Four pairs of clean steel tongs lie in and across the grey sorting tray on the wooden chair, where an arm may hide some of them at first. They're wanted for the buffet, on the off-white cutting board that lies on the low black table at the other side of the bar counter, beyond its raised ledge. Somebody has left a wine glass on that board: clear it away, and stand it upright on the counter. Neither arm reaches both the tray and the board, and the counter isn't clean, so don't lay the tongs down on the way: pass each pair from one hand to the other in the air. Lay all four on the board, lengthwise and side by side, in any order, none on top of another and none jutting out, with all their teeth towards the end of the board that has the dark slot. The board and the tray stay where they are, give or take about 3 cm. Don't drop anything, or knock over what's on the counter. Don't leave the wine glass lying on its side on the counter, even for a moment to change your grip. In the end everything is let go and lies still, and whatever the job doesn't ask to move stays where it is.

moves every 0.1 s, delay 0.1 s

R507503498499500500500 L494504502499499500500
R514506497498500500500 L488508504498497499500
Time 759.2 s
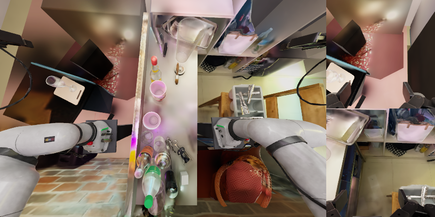C581 R638583326500589545600499502090e623535177 L371581318497588547600502504089e393536169

R529513493496500500500 L476516509496494499500
R543519490493499499500 L463523514495491499500
R560527484490499499500 L448532520492487498500
R570533481488499499500 L437539524490485498500
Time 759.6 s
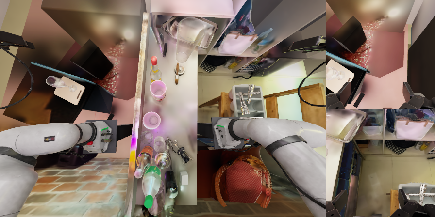C581 R644587324499590543600500501090e623535178 L366585319497590544600500508089e393532174

R576538475487499499500 L429545526489483498500
R578541471486499499500 L424548528488483498500
R576542466485499499500 L423552527487482498500
R574543462485499498500 L423554525487483498500
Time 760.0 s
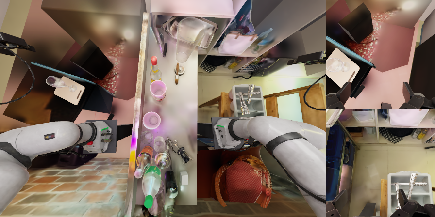C581 R665599317499594533600501501090e622530183 L349599324495594535597497522089e393520190

R570544458485498498500 L424556522488483498500
R567546454485498498500 L425557520488483498500
R563547451486498499500 L426558517489484498500
R561548448486499499500 L428559516490484498500
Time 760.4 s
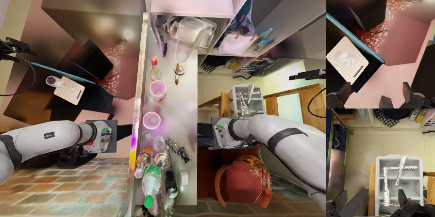C581 R684613304499598520600501502090e623524190 L329616329494597523593497537089e386510216

R557548447487499498500 L431561515491485497500
R553548446487499498500 L432562513492486497500
R545543451489498498500 L432564511492487497500
R539538456490498498500 L431565509492488497500
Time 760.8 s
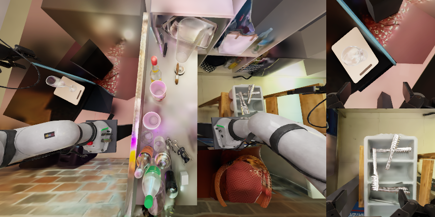C581 R699627288499600509600501501090e625519198 L311635331495599512585498552089e377511241

R530528466492498498500 L433565507493489497500
R524520474493498498500 L435564507493490497500
R518510485495498498500 L443556506495492498500
R513504491497498498500 L451549507496494498500
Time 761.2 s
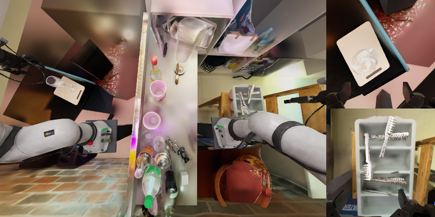C581 R705636279499600503600501501090e627516204 L296652331497600505578499562089e370518262

R510500495498498498500 L464535508497496498500
R509499496498498498500 L474524508499497498500
R508499496499498498500 L485512508
R508499496499498498500 L493503507
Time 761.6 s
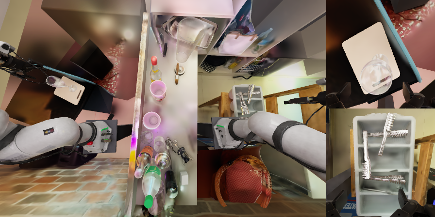C581 R707637277499600501600501501090e628515206 L283666331497600499574503567089e362528276

R507500496 L497498505501500497500
R505500497 L500496504501501497500
R503501498 L500496504501501497500
L499497503
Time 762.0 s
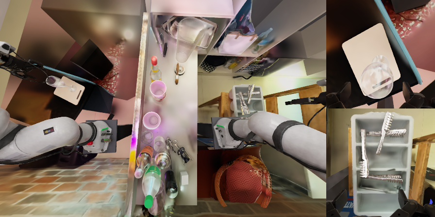C581 R708637277500600501600500502090e628515207 L282667332498600499574502568089e361530277

L500499502
L500500500
hold
hold
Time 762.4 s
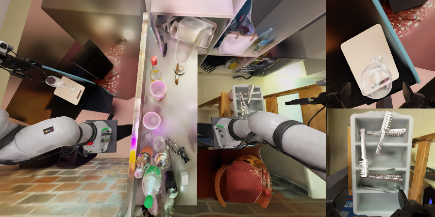C581 R709637276500600500600500503090e629514208 L281666332500600500574500567089e360530277

hold
R501503506499501500500 L503505495
R502507511498502500500 L505510490500499500500
R504516521497504501500 L508519484
R506524532495507501500 L510526480500498501500
R507536546493511502460 L507527483
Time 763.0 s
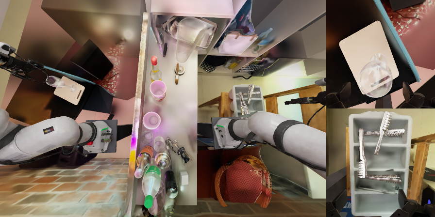C581 R710639278501600500600499503090e631513212 L283669330502600499574499568089e359530277

R510545555491514502460 L505525488
R511553560489515502460 L502516494
R513559562487515501465 L500508497
R513565559486515500480 L499502498
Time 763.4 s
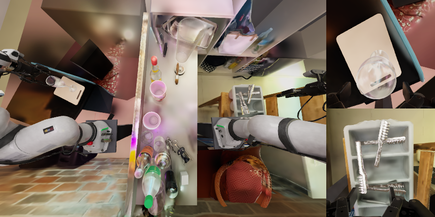C581 R710650293498600496600502492055e640511236 L285675327502600499573500568089e358532278

R512569557487514500491 L498500499
R508573544490511500500 L498500499
R505574532492508500500 L498500499
R502566516496506501500 L499500498
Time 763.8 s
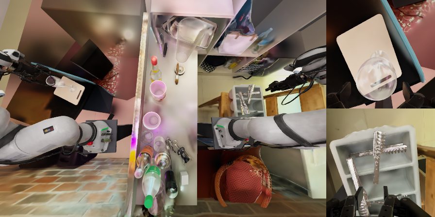C581 R713669309498599485598499481040e645519272 L284676327501600499573500568089e358532279

R501557505499504502500 L501500497
R500540501501504502500 L502500498
R499526501502503502500 L502499499
R498512504503503502500 L502498500
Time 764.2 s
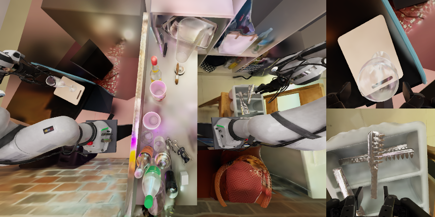C581 R714687309498598479598498479040e649531289 L284676327499600500573501568089e358532279

R496503507503503502500 L501497500
R495499508503503502500 L501497500
R494498508503503502500 L501497500
R493498507503503502500 L501497500
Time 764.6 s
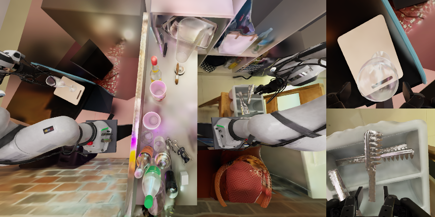C581 R715689309498598479598498479040e651533290 L284676327499600500573501568089e358532279

R493499506503503502500 L501497500
R494498505502502502500 L501498500
R496498503
R497497502
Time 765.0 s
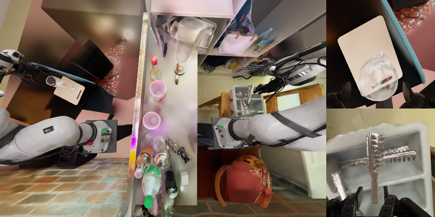C581 R714690311497598481597499477040e651533290 L284676327499600500573500568089e358532278

R498497500
R498497500
R498497500
R498497500
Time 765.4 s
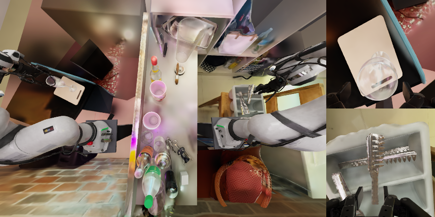C581 R713690311496598482597500476040e651533290 L284676327499600500573500568089e358532278

R498497500
R498498500
hold
hold
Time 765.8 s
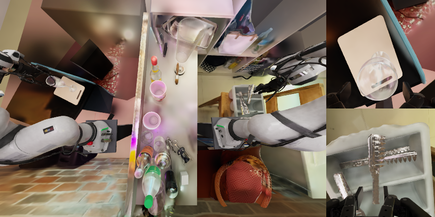C581 R713689311495598482597500476040e651532290 L284676327499600500573500568089e358532278

R499501498
R499501498
R499501498
R499501498
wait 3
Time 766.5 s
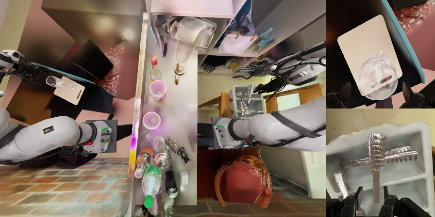C581 R713689311495598482597500476040e651532290 L284676327500600500573500568089e358532278

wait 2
R502506499501501499500 L499504500
R502511497501502499500 L499508500
R502520496 L499513500
R503528494500503499500 L499518500
R504533494 L498522500
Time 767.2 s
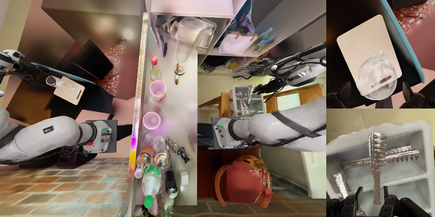C581 R712691310495598483597501475040e652533290 L285676327500600500573500568089e358532278

R504537493 L496525500
R505535494 L494526501
R506531497 L492526502
R507527499 L491525503
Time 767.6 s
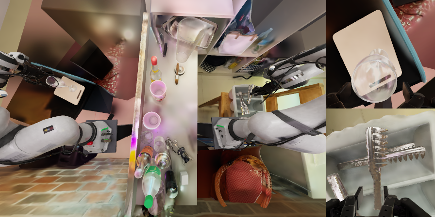C581 R711697308494598483596501473040e655536292 L286680326502600499573499568089e357534280

R508524501 L491523504
R508522502 L490519505
R508521501 L490514505
R507518501 L490511505
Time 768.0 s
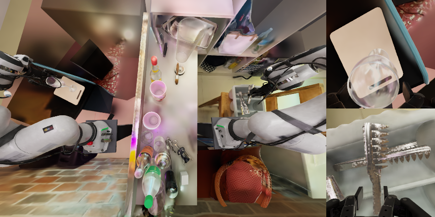C581 R711701307495598483596501473040e657539293 L287685326502600499573499568089e356536281

R507515502 L491509504
R507513502 L491509504
R507512503 L491509504
R507511503 L492508503
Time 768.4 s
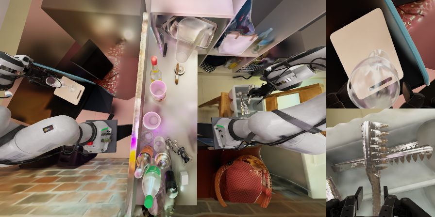C581 R711703307495598483596501473040e658540294 L286685326501600500573500568089e355536282

R507511502 L495507502
R506511501 L497504502
R505509500
R503506500
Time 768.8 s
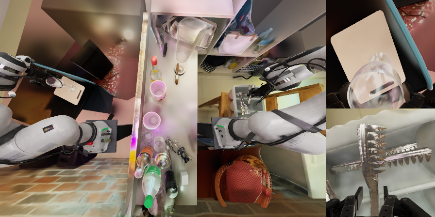C581 R712705307495598483596500473040e658542295 L284688327500600500573501568089e354538283

R501502501 L501497500
R500498501 L501497499
R499496501 L502498499
R499496500 L502498499
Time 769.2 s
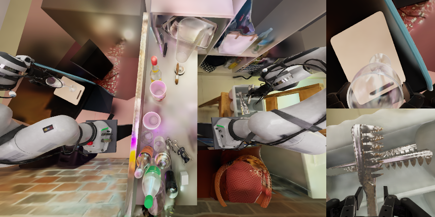C581 R713707307496598482596499473040e659544297 L284688327499600500573501568089e354539283

R498496500 L502498499
R498496500 L502498499
R498496500 L502498499
R498496500 L502498499
R498496500 L502498498
R498496499 L502498499
R498497499 L502498499
R497498498 L502498498
R497498497 L502498498
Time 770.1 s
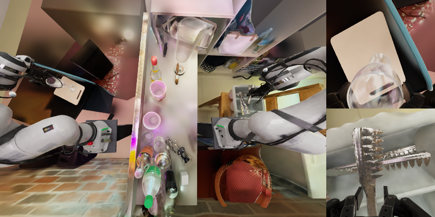C581 R713706308496598483596499473040e658544296 L284688327499600500573501568089e354539283

R497499497 L502498498
R498499498 L502499498
L501499499
hold
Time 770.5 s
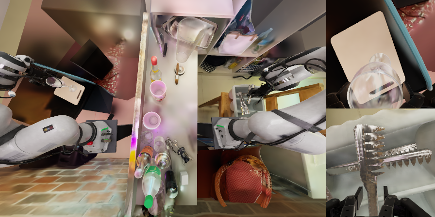C581 R713706307495598483596500473040e658543296 L284687327500600500573500568089e354538283

hold
hold
hold
R501500500500499500460 L500500500500500500460
R501500500500499500460 L500500500500500500460
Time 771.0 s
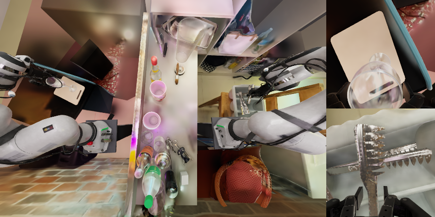C581 R713706307495598483596500473040e658543296 L284687327500600500573500568089e355538283

R501500500500499500461 L500500500500500500460
R501500500500500500475 L500500500500500500460
R501500500500500500480 L500500500500500500460
R501500500500500500480 L500500500500500500460
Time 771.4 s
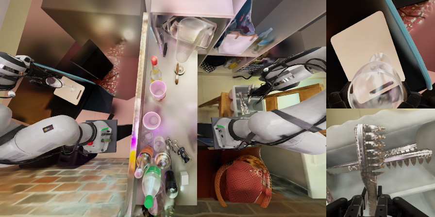C581 R713706307495598483596500474021e658543296 L284687327500600500573500569084e355538283

R501500500500500500480
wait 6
R501494500 L500495500
R500488500 L500489500
R500477500 L500479500
R499467500 L500469500
R497453499 L500455498
